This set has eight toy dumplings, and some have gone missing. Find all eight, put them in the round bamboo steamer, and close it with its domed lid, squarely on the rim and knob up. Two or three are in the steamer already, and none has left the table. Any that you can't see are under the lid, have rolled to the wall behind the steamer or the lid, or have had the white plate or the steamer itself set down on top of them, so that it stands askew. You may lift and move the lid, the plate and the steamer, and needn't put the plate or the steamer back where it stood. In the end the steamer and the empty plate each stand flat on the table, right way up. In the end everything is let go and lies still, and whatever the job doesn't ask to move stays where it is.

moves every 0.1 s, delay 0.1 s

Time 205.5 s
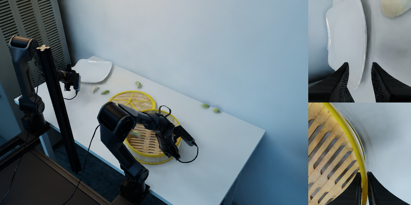C539 R517729445516596521556509417008 L391723579532561572492578438032

R498480498493501500493
R501470499492500499493
R503463500491499497493
R505465501494499497493
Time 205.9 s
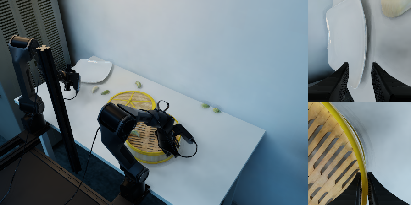C539 R515726444513598512554503416008 L391723579532561572492578438032

R506469503497500496493
R506477504500500496493
R506482504501500496493
R506485505502500496493
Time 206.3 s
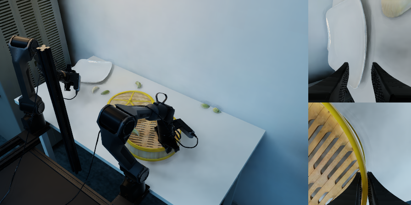C539 R515721443513599505554497416008 L391723579532561572492578438032

R506486505503500496493
R506486506503499496493
R506486506503499496493
R506489505503499496493
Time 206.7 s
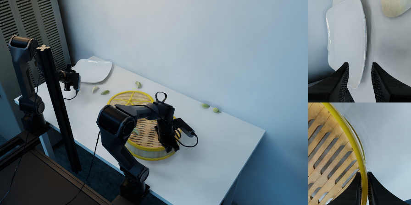C539 R515720444513599505554497416008 L391723579532561572492578438032

R503493502502500498493
R501497501
hold
hold
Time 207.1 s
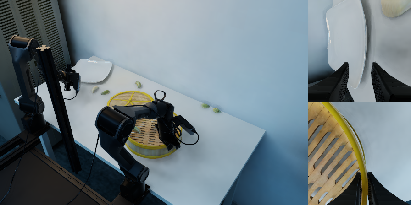C539 R516717445516598507554497416008 L391723579532561572492578438032

hold
R507500494500503500493 L509500492498503502500
R514500487500506500493 L518501485497506503500
R526500475500511499493 L534501471494511505500
R535500466500514500493 L545500461492515506500
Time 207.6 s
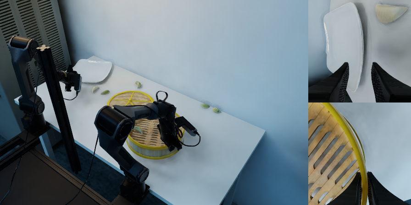C539 R519717442517598506550497414008 L394724576534563569488576436032

R541500461500517500493 L552500453491518508507
R543500460501518500493 L555500450490519508507
R544502460501518500493 L544497463492515506505
R546503460501518500493 L531496476495510504500
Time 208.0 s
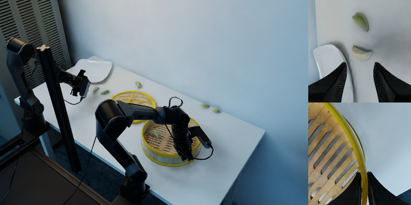C539 R530716430518598502535496406008 L409725562541572556470568433038

R544503462501517500493 L542495467491515506507
R542503464501516500493 L544496466491517510506
R527503478501511500493 L546495462488519508500
R519504484501508500493 L553497453487519507500
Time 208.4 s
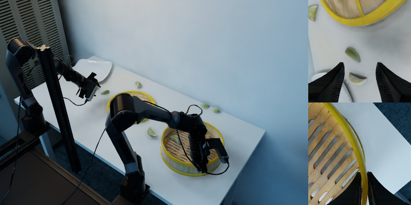C539 R546716416519598498513496401008 L424724551543581541452559435045

R515505486501507501493 L567499440485520507500
R511505490501505501493 L575499432484517508507
R507504495501503501493 L572499434485515510507
R503504499 L565499439486513510500
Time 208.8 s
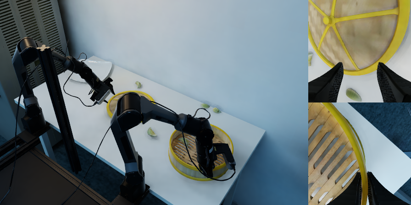C539 R550716411519598497506496400008 L446723533542589519435544439050

R501504500 L560499442486513510500
R501504501 L557498444486512509500
R500504501 L557498443485512508500
R500503501 L557498443485513507500
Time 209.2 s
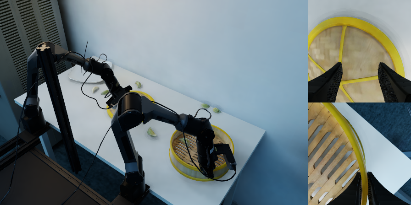C539 R551716411518598497506496400008 L465724518535594503423530443052

R501502500 L556498442485514506500
L550501446486514505500
L544504449487514504500
L529508462490511503500
